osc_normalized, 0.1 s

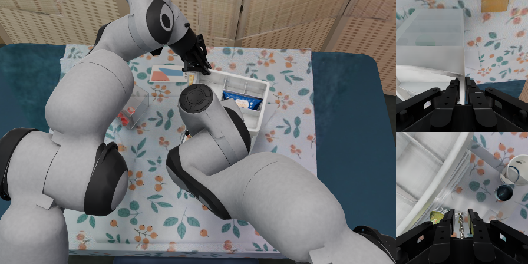R 468 -72 190, 12 -15 -98, -89 -45 -4, 21. L 679 -32 252, -10 -54 -84, 98 -19 0, 8. Camera 59 -50 1142, 42 2 -91, 8 -100 1

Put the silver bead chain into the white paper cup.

[0.006, 0.000, -0.035, 0.000, 0.000, 0.000, 0.50, 0.000, 0.000, 0.000, 0.000, 0.000, 0.000, 0.99]
